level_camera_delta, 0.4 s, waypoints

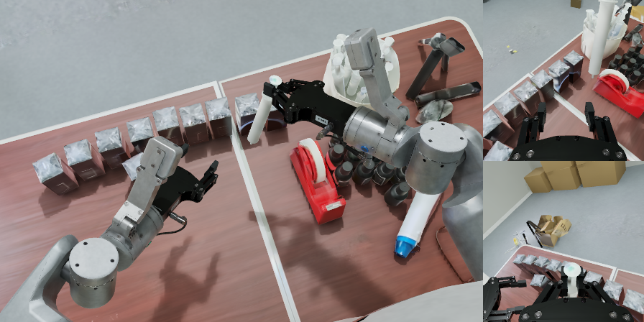R 50 686 356, -79 26 55, 61 37 70, 11. L -73 770 266, 45 46 76, 86 0 -51, 50. Camera 1012, 0 94 33, 100 0 0

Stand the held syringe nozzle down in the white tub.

R569473533507512493489 L489490482500500500500
